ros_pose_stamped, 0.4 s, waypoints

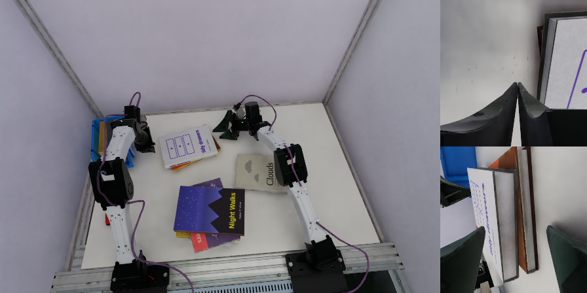R 581 -8 42, 32 88 -36, 9 -40 -91, 68. L 504 291 53, 35 -10 -93, 19 -97 17, 0. Camera -101 14 976, 54 -2 -84, -7 -100 -2
right_pose: {position: {x: 0.5805, y: -0.0081, z: 0.0418}, orientation: {x: -0.822, y: 0.052, z: -0.159, w: 0.544}}
right_gripper: {position: 0.0682}
left_pose: {position: {x: 0.5038, y: 0.2912, z: 0.0532}, orientation: {x: 0.977, y: 0.111, z: 0.169, w: 0.069}}
left_gripper: {position: 0.0000}

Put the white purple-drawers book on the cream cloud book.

right_gripper: {position: 0.0671}
left_pose: {position: {x: 0.5017, y: 0.2911, z: 0.0500}, orientation: {x: 0.977, y: 0.113, z: 0.166, w: 0.067}}
